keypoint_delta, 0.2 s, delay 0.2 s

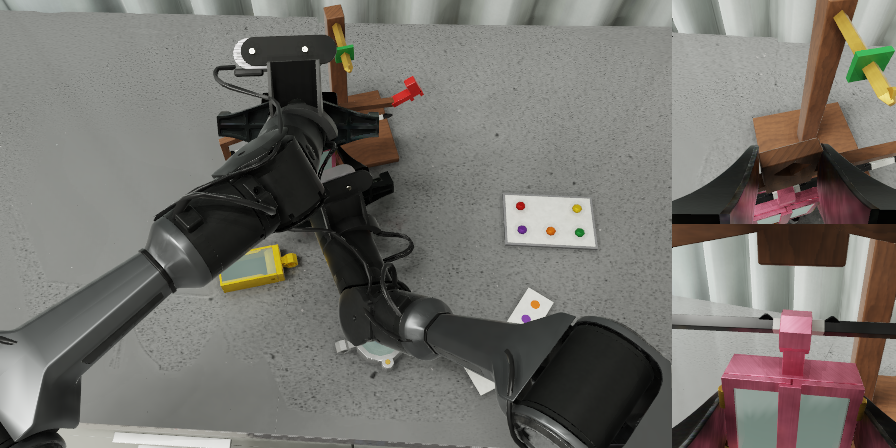R -55 640 420, -34 12 93, 94 0 34, 62. L -56 530 420, 2 61 79, 100 0 -2, 30. Camera 715, -4 88 47, 100 4 0

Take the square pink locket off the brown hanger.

R520490507507510491424508475 L500501501469500500529500499
